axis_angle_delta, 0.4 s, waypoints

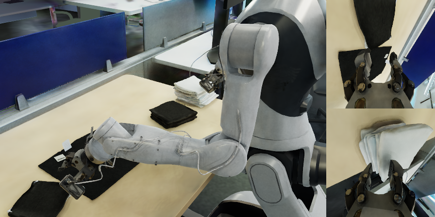R 385 -321 84, 51 -5 -86, 86 -8 51, 46. L 437 536 93, 66 27 -70, 65 27 71, 50. Camera -241 953 740, 51 -71 -48, -82 -58 -1

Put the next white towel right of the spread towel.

right position: -0.5 0.0 0.3; rotation: -0.07 -1.00 0.00 10.4; gripper: 4.6
left position: 0.0 0.0 0.1; rotation: 0.69 -0.19 0.70 0.1; gripper: 5.0
